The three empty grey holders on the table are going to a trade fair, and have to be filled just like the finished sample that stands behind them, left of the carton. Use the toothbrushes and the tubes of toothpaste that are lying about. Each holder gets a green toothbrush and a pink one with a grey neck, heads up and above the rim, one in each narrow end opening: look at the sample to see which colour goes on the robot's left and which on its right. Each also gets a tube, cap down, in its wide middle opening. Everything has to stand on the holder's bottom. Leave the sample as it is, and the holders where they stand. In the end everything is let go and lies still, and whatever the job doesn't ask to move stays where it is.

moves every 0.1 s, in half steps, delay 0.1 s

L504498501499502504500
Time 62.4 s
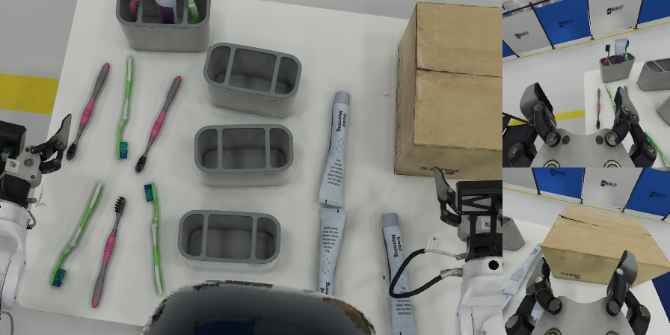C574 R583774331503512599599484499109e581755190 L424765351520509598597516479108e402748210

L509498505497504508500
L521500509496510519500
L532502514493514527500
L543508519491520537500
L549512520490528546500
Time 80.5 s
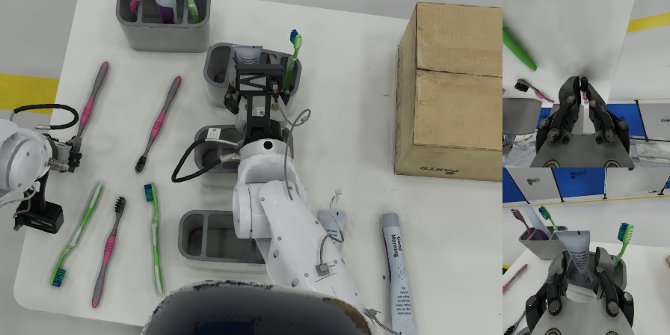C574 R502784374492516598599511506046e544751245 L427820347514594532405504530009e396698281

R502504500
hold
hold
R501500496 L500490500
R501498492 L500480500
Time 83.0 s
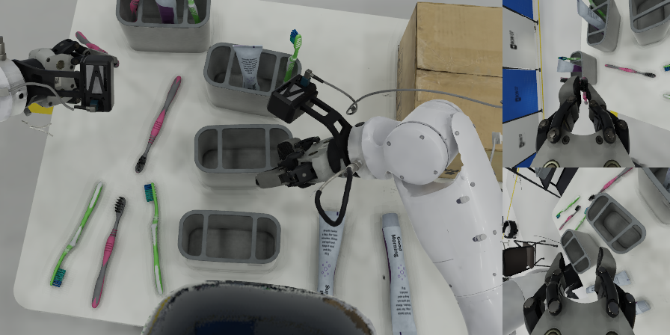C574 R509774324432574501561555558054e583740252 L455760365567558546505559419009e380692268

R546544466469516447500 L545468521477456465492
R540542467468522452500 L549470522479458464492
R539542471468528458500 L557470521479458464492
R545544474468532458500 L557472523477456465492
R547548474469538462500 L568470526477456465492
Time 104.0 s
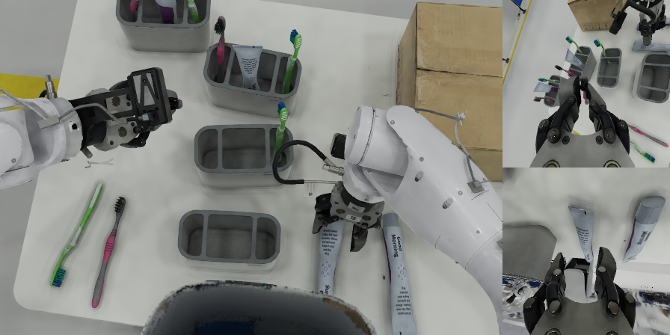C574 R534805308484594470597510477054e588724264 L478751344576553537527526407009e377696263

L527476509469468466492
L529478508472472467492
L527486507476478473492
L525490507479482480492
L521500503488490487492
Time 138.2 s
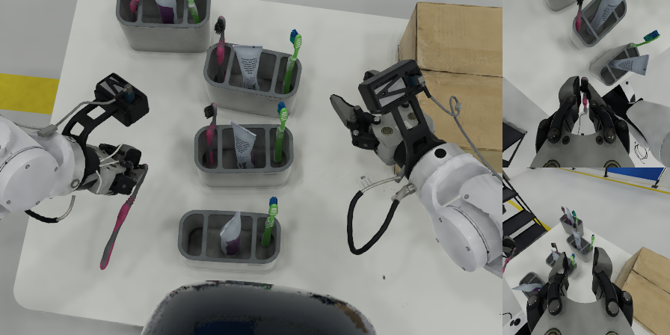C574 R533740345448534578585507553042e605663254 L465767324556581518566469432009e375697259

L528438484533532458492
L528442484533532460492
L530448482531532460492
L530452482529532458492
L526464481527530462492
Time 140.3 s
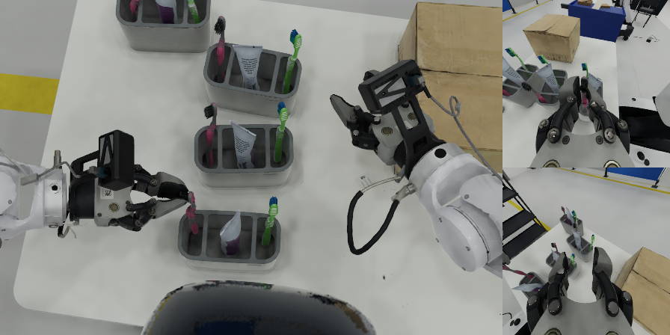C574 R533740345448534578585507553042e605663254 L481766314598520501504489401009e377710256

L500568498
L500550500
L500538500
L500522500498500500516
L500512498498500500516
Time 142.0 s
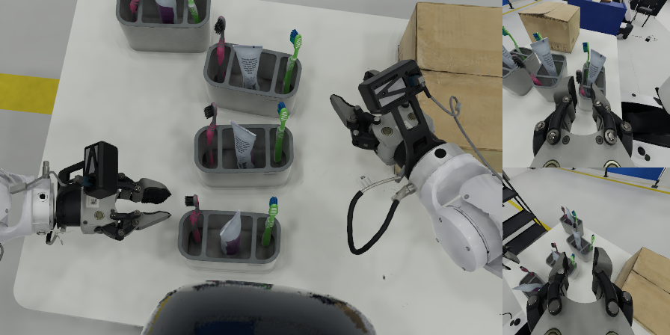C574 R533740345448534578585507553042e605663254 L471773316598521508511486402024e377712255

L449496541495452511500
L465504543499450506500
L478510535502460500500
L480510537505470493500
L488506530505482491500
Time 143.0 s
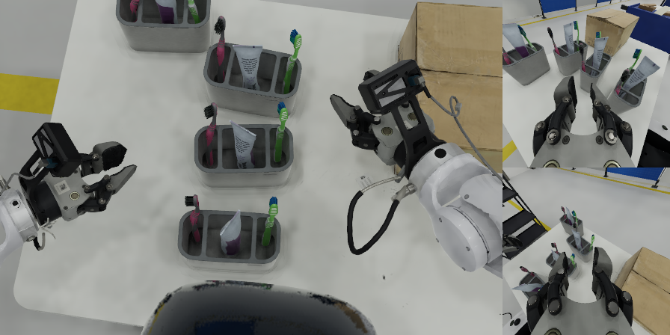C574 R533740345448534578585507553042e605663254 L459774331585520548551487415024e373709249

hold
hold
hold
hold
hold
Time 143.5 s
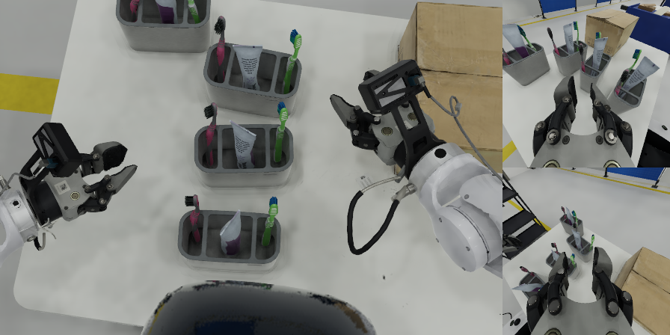C574 R533740345448534578585507553042e605663254 L459774331585520548551488415024e373709249

hold
hold
hold
hold
hold
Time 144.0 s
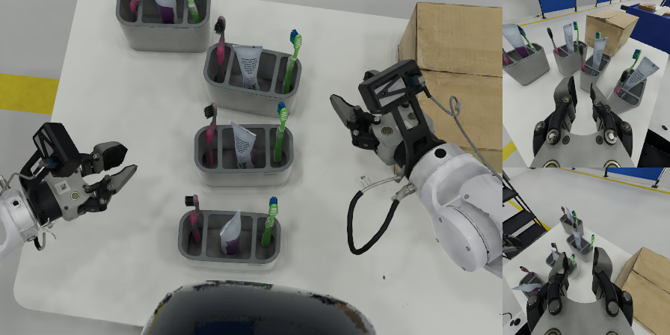C574 R533740345448534578585507553042e605663254 L460774331585520548551488415024e373709249

hold
hold
hold
hold
hold
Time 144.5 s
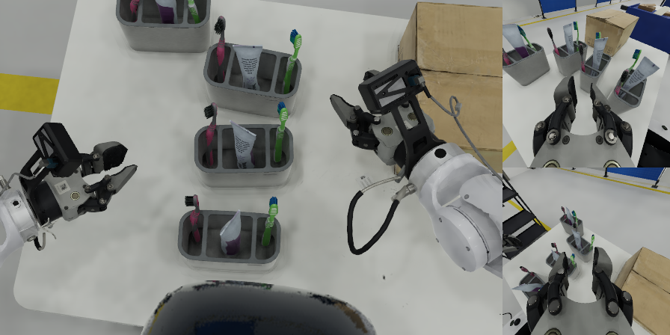C574 R533740345448534578585507553042e605663254 L460774331585520548551488415024e373709249

done
